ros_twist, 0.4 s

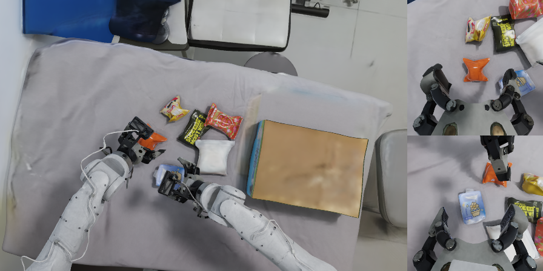R 417 218 90, 17 73 -67, 98 -22 0, 120. L 523 322 92, 57 -29 -77, -46 -89 0, 120. Camera 509 142 1334, 4 0 -100, 19 -98 0

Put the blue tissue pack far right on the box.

right_twist: {linear: {x: -0.002, y: 0.027, z: -0.010}, angular: {x: 0.00, y: 0.00, z: 0.00}}
right_gripper: {position: 0.120}
left_twist: {linear: {x: 0.000, y: 0.000, z: 0.000}, angular: {x: 0.00, y: 0.00, z: 0.00}}
left_gripper: {position: 0.120}
